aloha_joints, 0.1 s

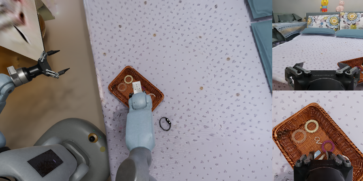R joints 57 79 -119 84 118 -29 -9, 554 -37 62, 16 22 -96, 81 -59 0, 36. L joints 95 -60 -71 -134 -41 35 23, 419 325 248, 92 -27 -29, -29 -96 0, 104. Camera 453 -126 1166, 10 9 -99, 68 -73 0
[1.660, -1.047, -1.242, -2.346, -0.719, 0.604, 0.399, 1.00, 0.992, 1.383, -2.084, 1.462, 2.065, -0.498, -0.160, 0.35]

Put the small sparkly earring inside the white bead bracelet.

[1.660, -1.047, -1.242, -2.346, -0.719, 0.604, 0.399, 1.00, 0.981, 1.407, -2.073, 1.434, 2.071, -0.510, -0.166, 0.35]
